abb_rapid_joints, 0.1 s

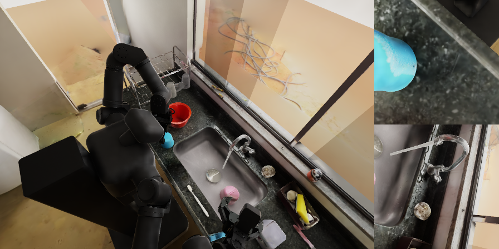R joints 66 -47 -119 -134 -85 74 42, 270 -439 419, 73 32 -60, 38 -92 -3, 95. L joints 26 157 34 -140 -24 -35 -22, 224 127 182, -2 -2 -100, 73 68 -3, 95. Camera -12 -460 1181, 33 49 -81, 83 -56 0
T_ROB_R: MoveAbsJ [65.6,-47.4,-119.0,-133.6,-84.6,74.0,42.3], vmax, fine, tool0;
T_ROB_R: g_MoveTo 94.6;
T_ROB_L: MoveAbsJ [26.0,156.9,34.2,-140.3,-23.9,-35.4,-21.6], vmax, fine, tool0;
T_ROB_L: g_MoveTo 94.6;

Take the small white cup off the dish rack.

T_ROB_L: MoveAbsJ [24.1,156.3,35.0,-139.8,-22.7,-37.7,-21.2], vmax, fine, tool0;
T_ROB_L: g_MoveTo 94.2;
